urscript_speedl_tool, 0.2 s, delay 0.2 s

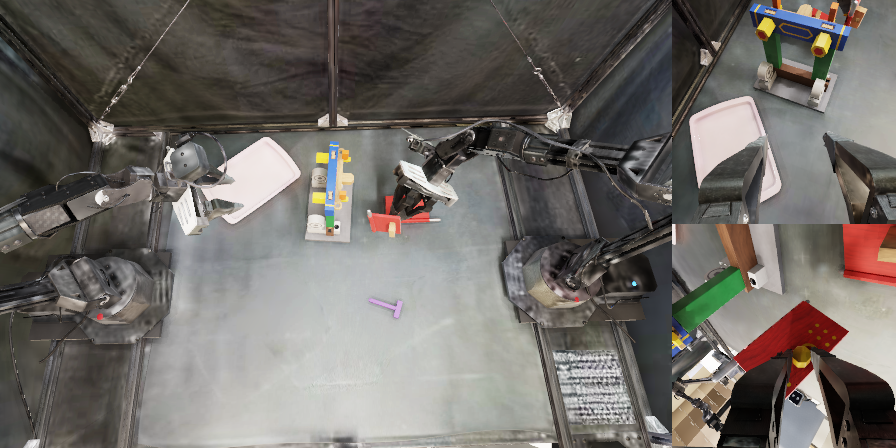R 138 764 310, -56 74 -37, 82 56 -11, 14. L -187 667 313, 71 64 28, 37 1 -93, 50. Camera 869, 1 94 35, 100 -1 0

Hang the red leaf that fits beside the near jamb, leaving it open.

speedl(in_tool([0.027, -0.033, 0.054, 0.00, -0.01, 0.13]), a=5) # right
rq_move(255) # right
speedl(in_tool([0.000, 0.000, 0.000, 0.00, 0.00, 0.00]), a=5) # left
rq_move(48) # left
